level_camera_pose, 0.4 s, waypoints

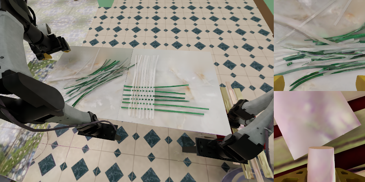R 622 842 165, 44 88 -17, -39 1 -92, 23. L -395 334 398, -19 90 40, 90 0 43, 70. Camera 619, -6 88 48, 100 7 0
R656710291544588483461501408023 L401583349481590540590500543070

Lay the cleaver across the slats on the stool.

R655710290544588481460500408000 L401583349480590540590501543069
